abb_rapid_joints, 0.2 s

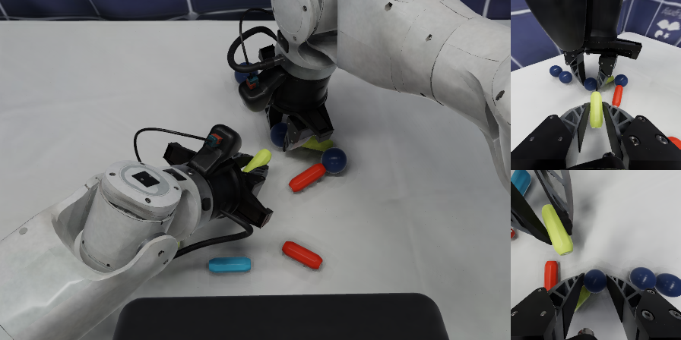R joints -11 -82 -18 -45 19 2 65, 496 -18 25, -10 18 -98, 87 50 0, 34. L joints 76 -52 -44 -111 -43 41 13, 423 24 56, 58 -48 -66, -63 -78 1, 19. Camera 4 3 854, 46 2 -89, 1 -100 -2
T_ROB_R: MoveAbsJ [-11.3,-81.5,-17.9,-45.2,18.8,1.8,65.2], vmax, fine, tool0;
T_ROB_R: g_MoveTo 34.2;
T_ROB_L: MoveAbsJ [76.0,-51.8,-43.9,-110.6,-43.3,40.9,12.8], vmax, fine, tool0;
T_ROB_L: g_MoveTo 18.6;

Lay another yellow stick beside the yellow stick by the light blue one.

T_ROB_R: g_MoveTo 21.5;
T_ROB_L: MoveAbsJ [74.7,-47.4,-43.5,-112.2,-43.0,40.9,7.7], vmax, fine, tool0;
T_ROB_L: g_MoveTo 5.2;
